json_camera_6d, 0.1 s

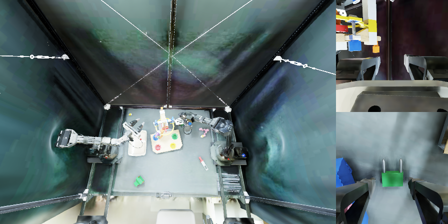R 129 110 1313, -3 44 90, -94 28 -17, 45. L -200 70 1055, 58 -59 56, -80 -55 25, 38. Camera 1240, 2 -44 -90
{"right": {"position": [0.129, 0.110, 1.313], "rotation": [0.327, 0.853, -0.406, -0.945, 0.282, -0.167], "gripper": 0.045}, "left": {"position": [-0.200, 0.070, 1.055], "rotation": [-0.161, 0.594, 0.788, -0.798, -0.548, 0.250], "gripper": 0.038}}

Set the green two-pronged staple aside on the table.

{"right": {"position": [0.130, 0.111, 1.314], "rotation": [0.331, 0.852, -0.406, -0.943, 0.285, -0.169], "gripper": 0.045}, "left": {"position": [-0.200, 0.070, 1.055], "rotation": [-0.161, 0.594, 0.788, -0.798, -0.549, 0.250], "gripper": 0.039}}
